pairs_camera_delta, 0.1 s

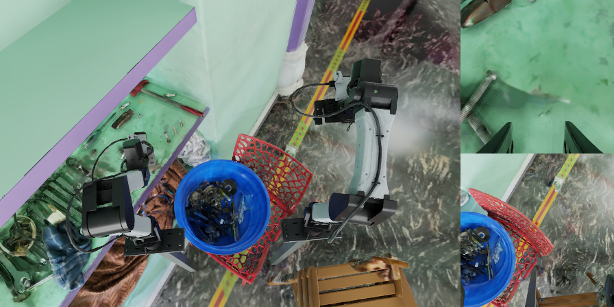R 310 -118 795, -3 1 100, 100 -5 3, 98. L -354 -10 1035, -25 -36 90, 97 -12 22, 37. Camera 946, -1 -49 -87

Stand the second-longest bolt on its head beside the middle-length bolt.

R: position x=+0 y=+0 z=+0 rotation rx=+0.1 ry=+0.0 rz=+0.0 | L: position x=-23 y=-18 z=-15 rotation rx=-2.3 ry=+5.6 rz=+7.7 grip=+1
